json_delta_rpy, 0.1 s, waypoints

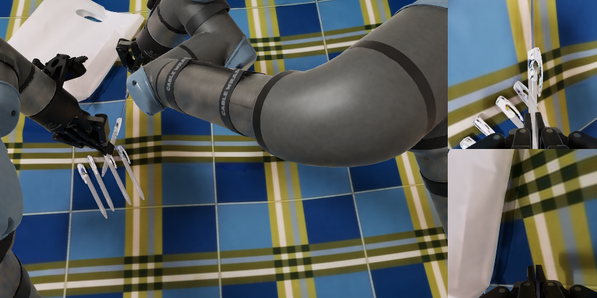R 689 126 34, 11 49 -87, -20 -84 -50, 6. L 508 177 38, -11 -49 -86, -19 -84 51, 7. Camera 2 -2 844, 51 -5 -86, -9 -100 1

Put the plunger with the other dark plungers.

{"right": {"position": {"x": 19.1, "y": -5.9, "z": -0.9}, "rotation": {"roll": -0.1, "pitch": 0.2, "yaw": 0.2}, "grip": 0.00}, "left": {"position": {"x": -18.0, "y": 4.7, "z": 0.0}, "rotation": {"roll": 0.0, "pitch": 0.0, "yaw": 0.4}, "grip": 0.00}}
